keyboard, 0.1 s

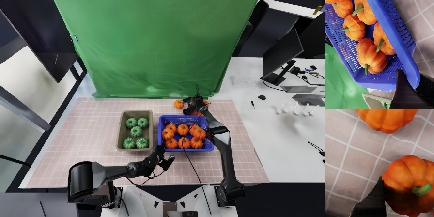R 235 827 616, -2 97 26, 91 -9 40, 76. L 11 760 294, 28 70 66, -50 69 -52, 18. Camera 852, 2 78 62, 100 -3 0

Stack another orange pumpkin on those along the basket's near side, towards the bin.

R> a1 r11 s2 x6 L> x5
